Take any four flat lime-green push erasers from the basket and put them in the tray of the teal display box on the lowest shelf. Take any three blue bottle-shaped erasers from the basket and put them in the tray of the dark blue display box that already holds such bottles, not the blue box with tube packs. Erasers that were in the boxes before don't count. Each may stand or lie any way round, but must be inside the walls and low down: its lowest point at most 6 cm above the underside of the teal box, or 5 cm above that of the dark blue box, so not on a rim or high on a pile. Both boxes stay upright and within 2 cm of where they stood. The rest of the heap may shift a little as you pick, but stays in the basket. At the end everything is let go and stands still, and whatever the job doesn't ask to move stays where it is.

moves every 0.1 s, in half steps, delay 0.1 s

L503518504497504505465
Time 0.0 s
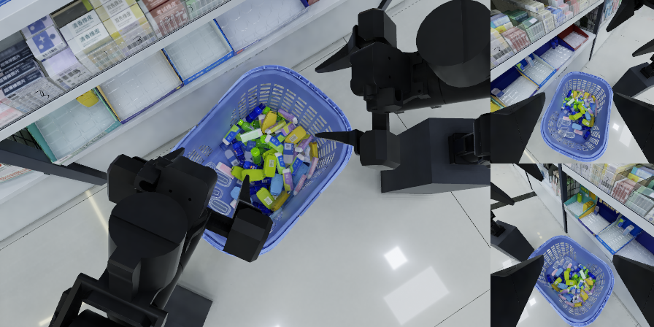C581 R523622287423564502503499600087 L488618267530563571592499461086

L508536506494508508465
L514566512489514517479
L517586515486520522500
L520608517484526528506
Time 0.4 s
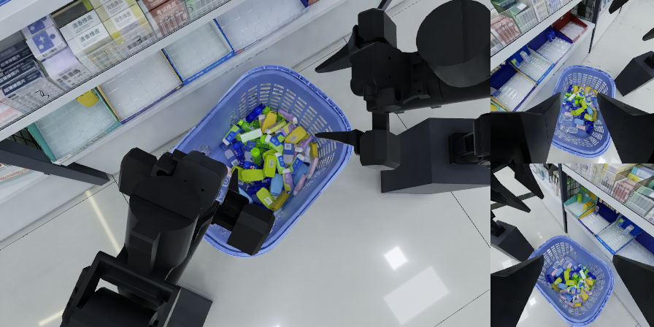C581 R523622287423564502503499600087 L490628268529569566590504456049

L522622518481528528500
L522630518480530530500
L522628518483530529500
L520626517484530528500
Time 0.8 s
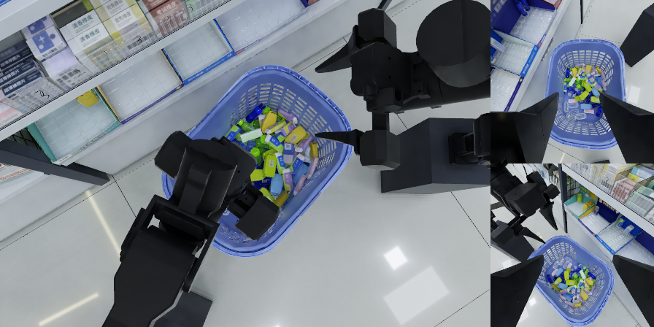C581 R523622287423564502503499600087 L494652271526583550577514438051

L519628516484530528500
L518630514484530528500
L514630512484530528500
L515628510484532528500
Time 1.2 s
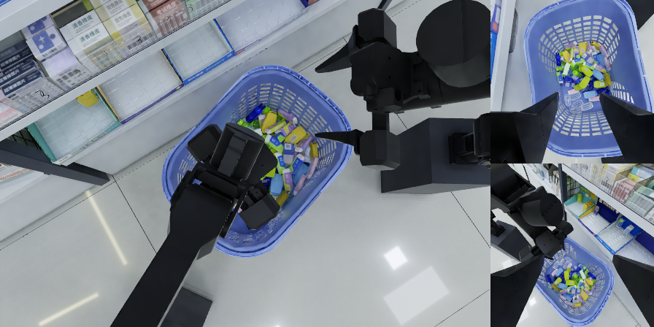C581 R523622287423564502503499600087 L497678274518592534559518421051

L514628512486532527500
L514628512487530525500
L513628509487530525500
L512628508489530526500
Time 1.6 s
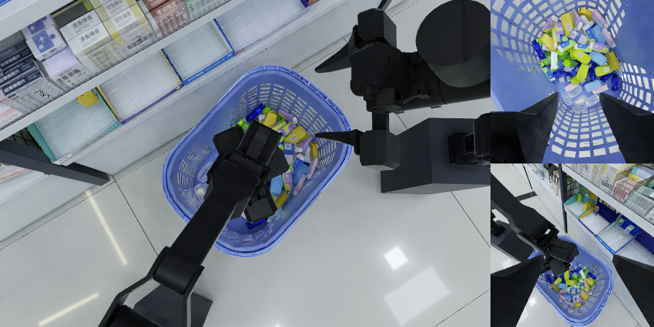C581 R523622287423564502503499600087 L500704275507597521537517409051

L512626508490532524500
L509612505492528520500
L507598504492524516500
L505568503495516511500
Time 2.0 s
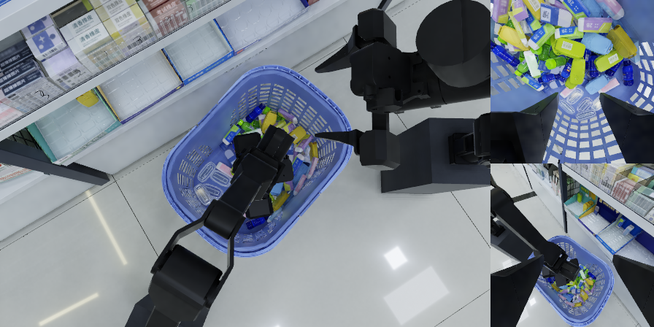C581 R523622287423564502503499600087 L501728276496599513515514402051

L504548502496512507500
L503522504500506504500
L503506504
hold
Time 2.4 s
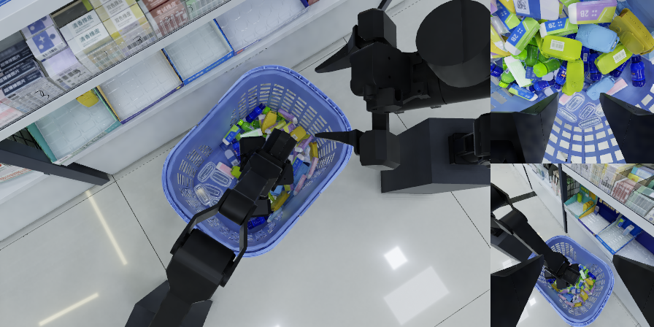C581 R523622287423564502503499600087 L501737276491599511508512401051

hold
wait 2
L507510504499502497490
L512518508496502495490
L513528509493504496500
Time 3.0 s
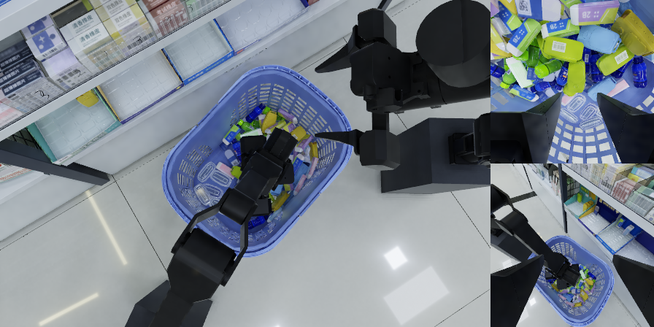C581 R523622287423564502503499600087 L502737277492599511508512401040

L515532510493504496500
L512536508496504495500
L508536506
L503534504
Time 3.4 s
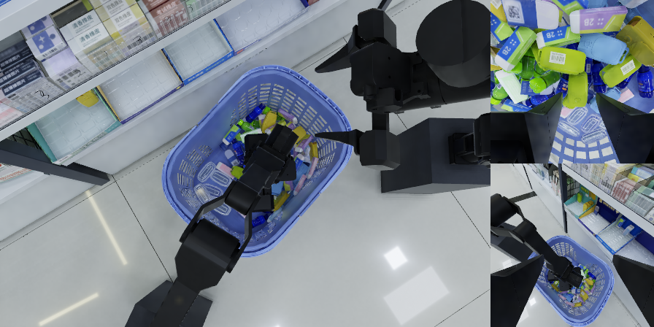C581 R523622287423564502503499600087 L505744278495600507506508400042

L501528503
L499524502
L500520504
L501516503
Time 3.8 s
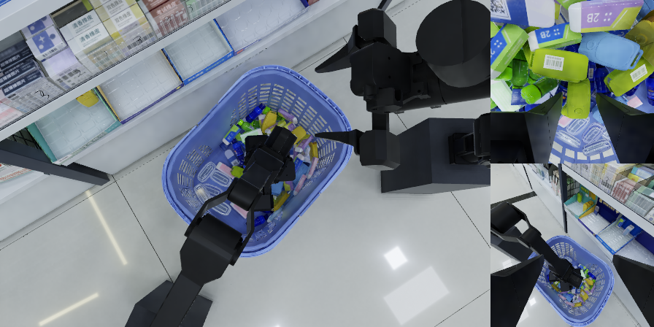C581 R523622287423564502503499600087 L505749278495600507506507400042

L499514502
L500514500
L499512502
L500506500
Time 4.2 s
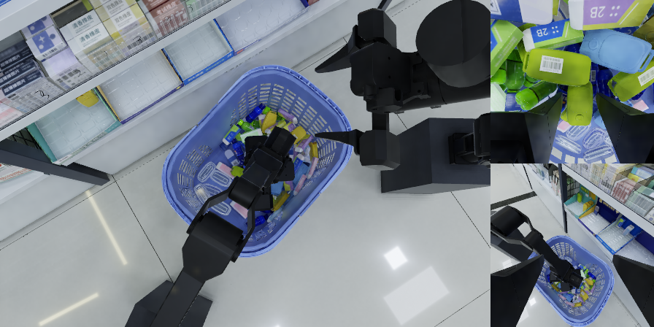C581 R523622287423564502503499600087 L505752279495600507506507400042

hold
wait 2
L500500500498500499495
L499500502498500499495
L500500500500500500492
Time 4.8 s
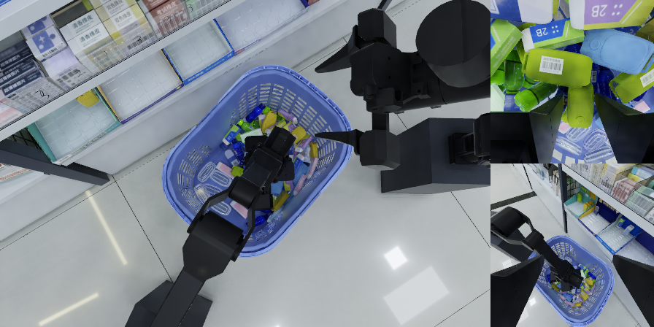C581 R523622287423564502503499600087 L505753279496600507506507400036

L500500500500500500492
L498502499499500502495
L500500500500500500492
L500498500500500500495
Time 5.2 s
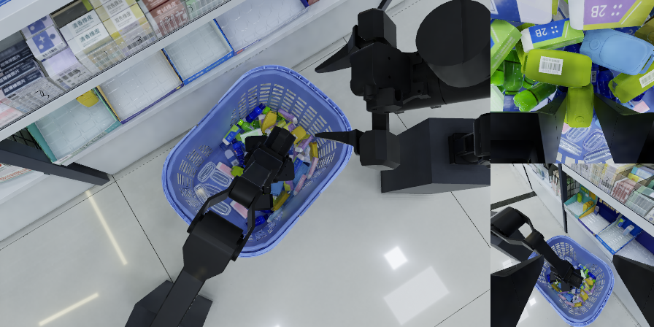C581 R523622287423564502503499600087 L505753279496600507506507400031

L500500500500500500495
L500500500500500500506
hold
hold
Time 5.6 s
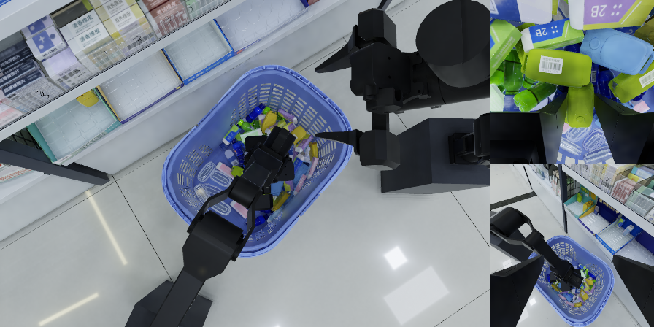C581 R523622287423564502503499600087 L505753279496600507506507400030

hold
L495490497
L492478498
L489456499
L490442497
L494436495
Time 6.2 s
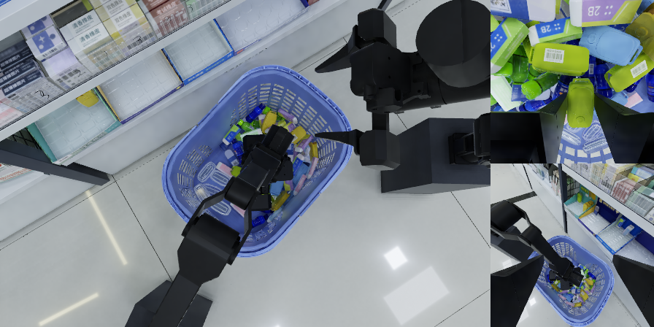C581 R523622287423564502503499600087 L503747279496600507506507400030

L496436495
L499450497
L499464497
L499484497
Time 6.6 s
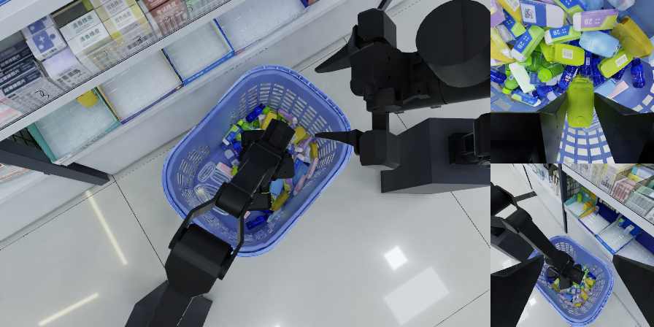C581 R523622287423564502503499600087 L503735278496600507506507400030

L501496498
hold
hold
L495484511504490497500
L488470523506482496500
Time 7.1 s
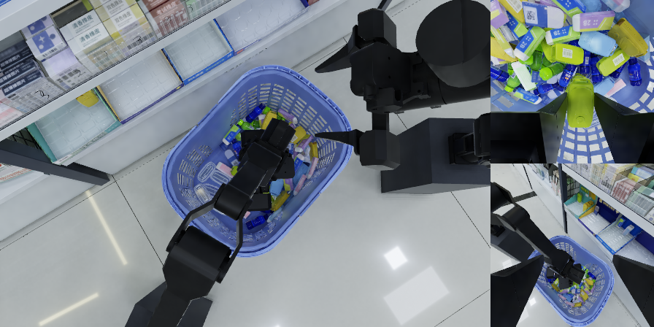C581 R523622287423564502503499600087 L503734278496600507506507400030

L474444541513468493500
L467426551518458491500
L457404557524446488500
L452392558530440486500
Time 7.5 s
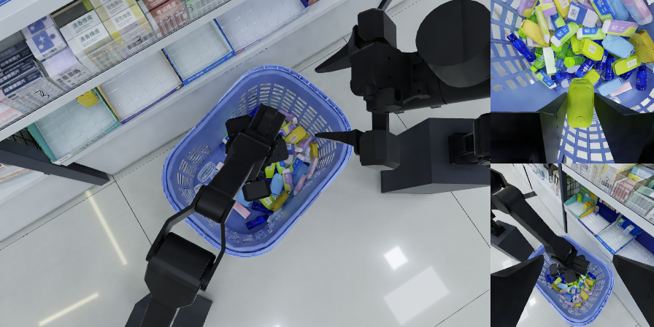C581 R523622287423564502503499600087 L498722286498599516530516406030

L447386551536436483500
L440384546540436483500
L431396539543438482500
L424406535545442483500
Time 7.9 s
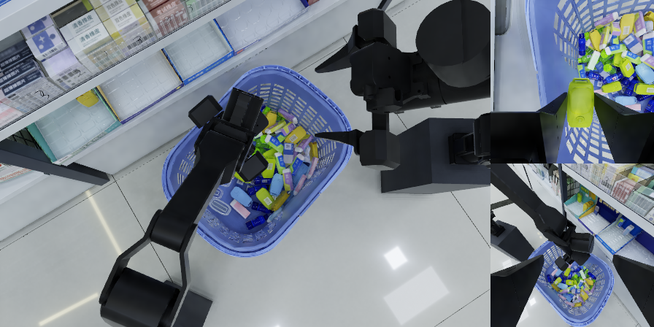C581 R523622287423564502503499600087 L487700297496592540568532434030

L408418529551444484500
L399422526556446484500
L388426517557450485500
L382428507558452483500
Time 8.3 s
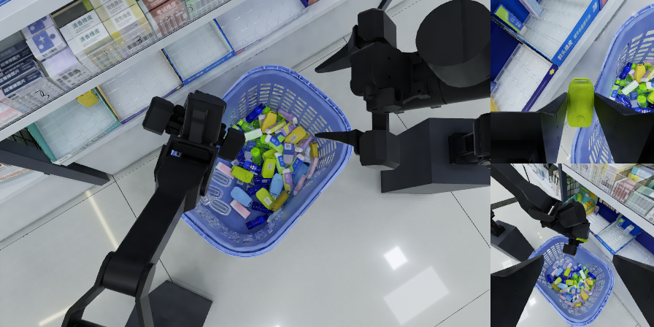C581 R523622287423564502503499600087 L469684303485573567589539478030

L381432495557456485500
L383438487555458485500
L382446480551462488500
L380452479549464487500
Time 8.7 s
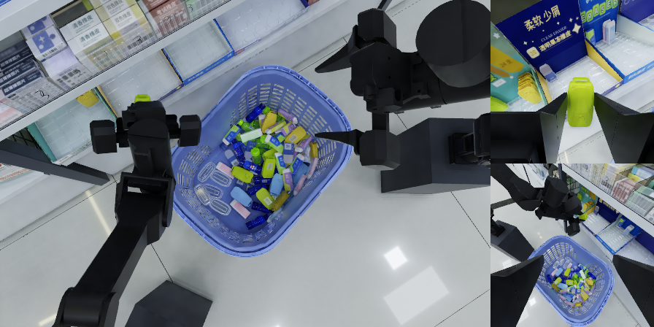C581 R523622287423564502503499600087 L445671303467546583593530520030

L380484483539462482500
L380510488531460475500
L425540497506472471500
L469554509486484470500
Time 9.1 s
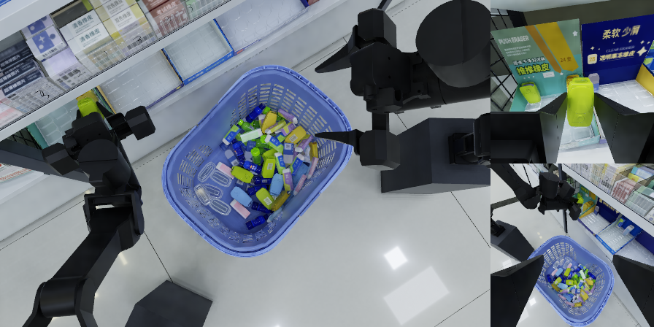C581 R523622287423564502503499600087 L422668300450531581586509550030

L498546512478494473500
L502532510480496478500
L501516507483498485500
L502508505485498486500
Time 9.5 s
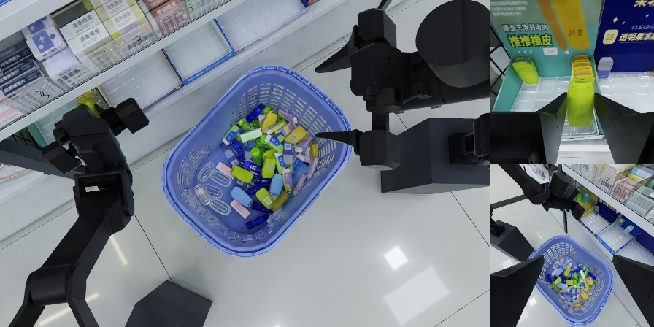C581 R523622287423564502503499600087 L420677302452550573584502554030

L501504503489498490500
L503500499492500494500
hold
hold
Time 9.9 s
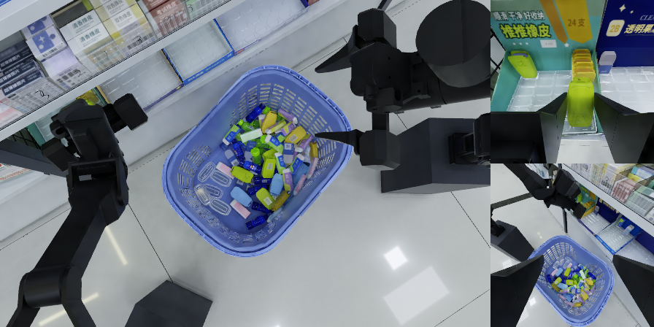C581 R523622287423564502503499600087 L420678302455558568584501555030

hold
hold
hold
hold
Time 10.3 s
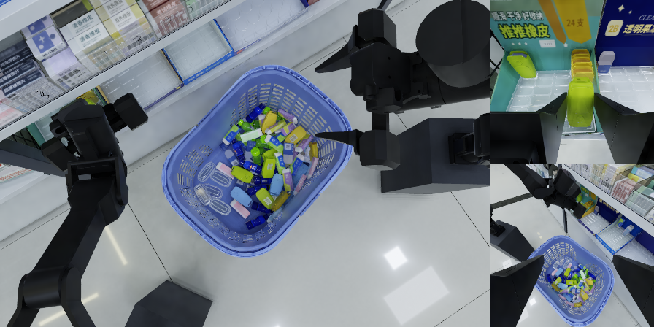C581 R523622287423564502503499600087 L421677302455558568584501554030

L500500500500500500514
L500502500500500500509
hold
L500500500500500500495
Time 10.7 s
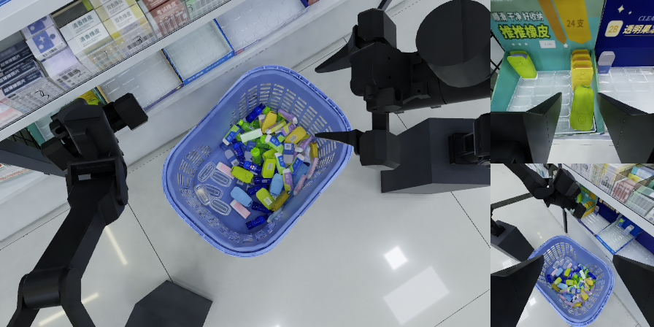C581 R523622287423564502503499600087 L421677302455558568584501554039

hold
hold
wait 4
L500500500504500502500
L500500500507500504500
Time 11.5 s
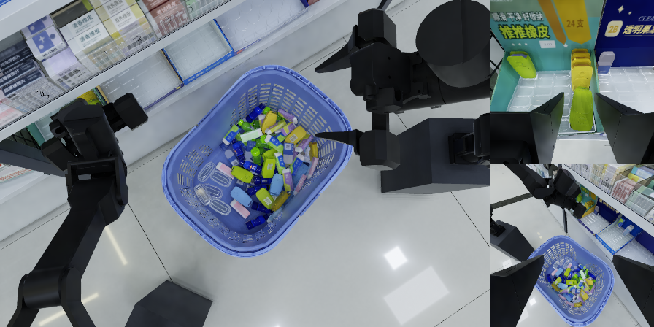C581 R523622287423564502503499600087 L421677302455557568584500555037

L499500497511500505500
L499494497515500510500
L498486495521498511500
L497480492523498512500
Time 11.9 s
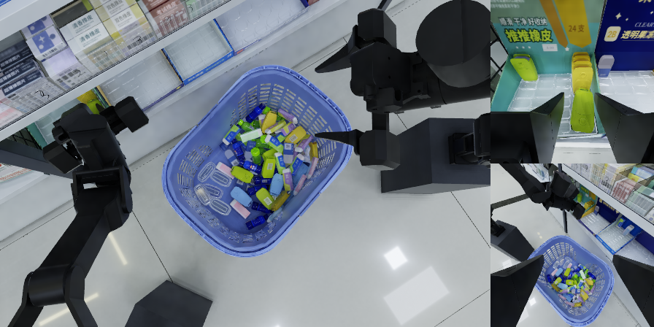C581 R523622287423564502503499600087 L420677302453551572584500555037

L500458487531498509500
L505444482535498507500
L550458469522500480500
L593480460506504454500
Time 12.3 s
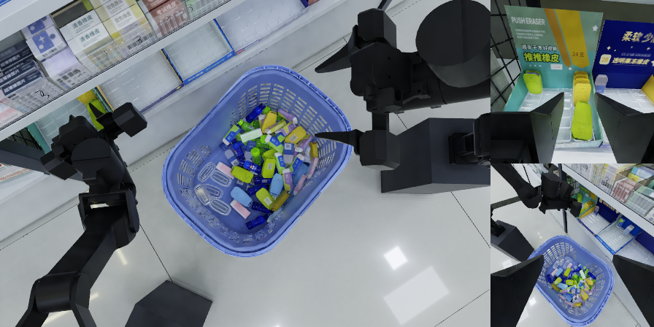C581 R523622287423564502503499600087 L421668299450531580583492555037

L618526459486502441500
L618556467473498443500
L614572475467496451500
L610578483468492457500
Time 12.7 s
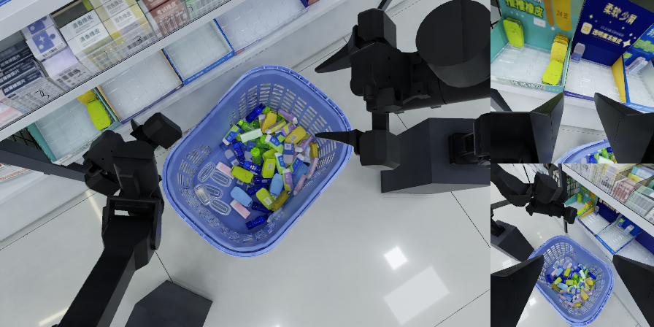C581 R523622287423564502503499600087 L444674291465556575575469559037

L606584483468490466500
L605586480469488473500
L601588482471488478500
L597592482472488484500
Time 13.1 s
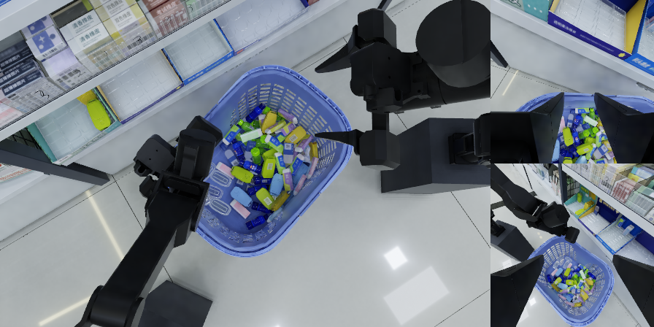C581 R523622287423564502503499600087 L465691287474578558563468571037

L588600482473488486500
L583604482477488488500
L577608481479490489500
L575612478480490487500
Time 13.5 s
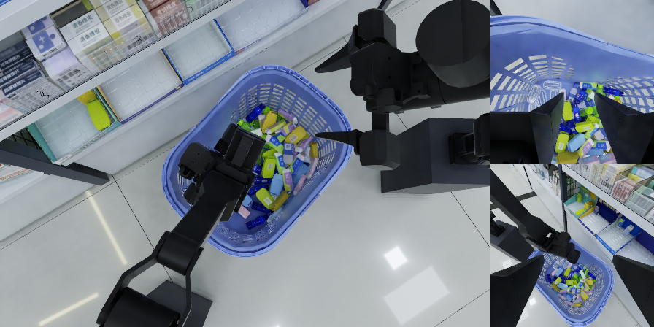C581 R523622287423564502503499600087 L482711283477588541554477581037

L574614475481492488500
L570614473484492487500
L558598476488492489500
L549584478489492490500
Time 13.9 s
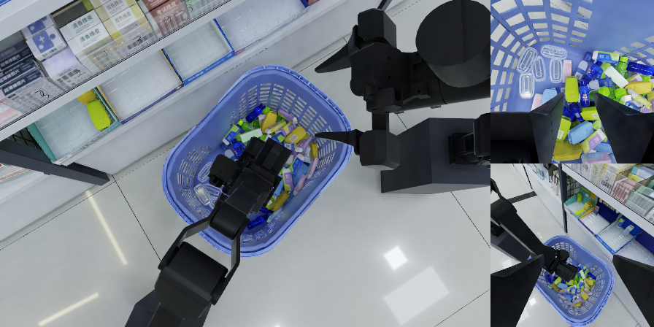C581 R523622287423564502503499600087 L495733278482594528548484586037

L534558486494496495500
L525540490496498495500
L513516496
L504506497
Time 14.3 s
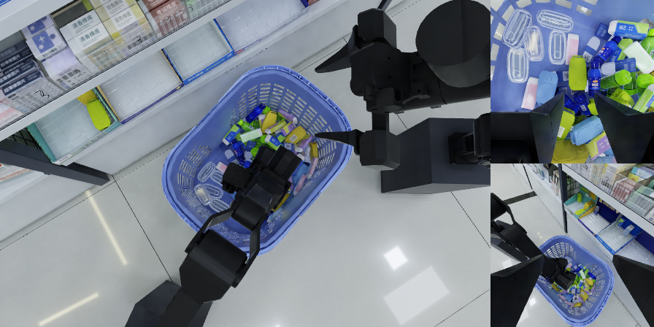C581 R523622287423564502503499600087 L501744275485596523545486588037

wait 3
L501504503
L501508503
L501508503
L502510501
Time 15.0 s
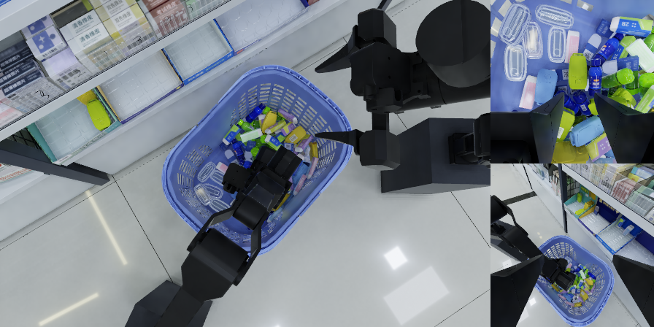C581 R523622287423564502503499600087 L502745275485596523544486589037

L501508503
L501508503
L499508502
L501508503
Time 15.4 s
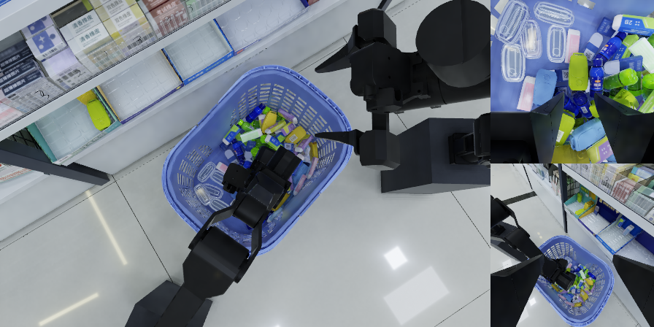C581 R523622287423564502503499600087 L502747275485596523544486589037

L499510502
L498510504
L499510502
L501506503
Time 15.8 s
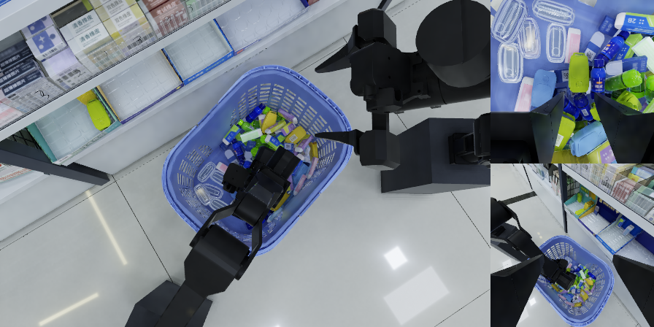C581 R523622287423564502503499600087 L501749275485596523544486589037

L501506503
L500508504
L499510502
L499510502
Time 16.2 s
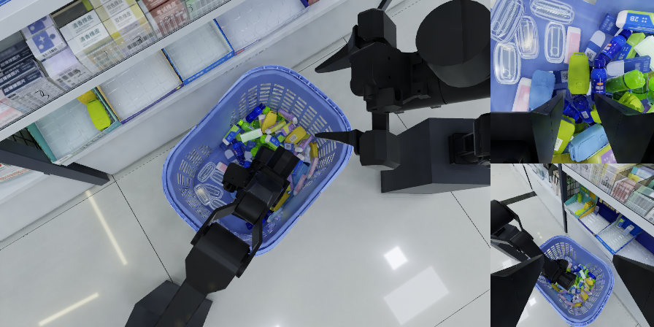C581 R523622287423564502503499600087 L501750276485596523544486589037

L501508503
L499510502
L501506503
L498506504
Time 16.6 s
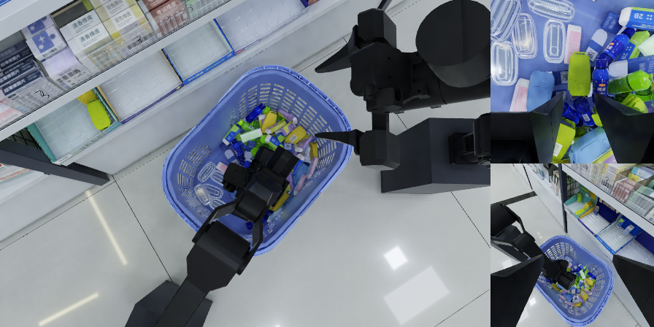C581 R523622287423564502503499600087 L501752276485596523544486589037

L499508502
L499510502
L501510503
L498510504
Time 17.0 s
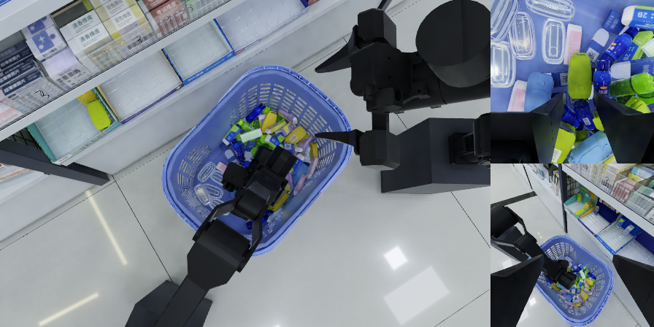C581 R523622287423564502503499600087 L501753276485596523544486589037

L498508504
L499508502
L501506503
L501508503
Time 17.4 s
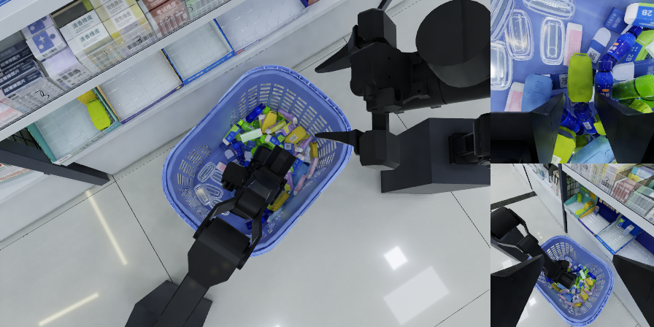C581 R523622287423564502503499600087 L500755277485596523544486589037

L500508504
L501508503
L501510503
L500510504
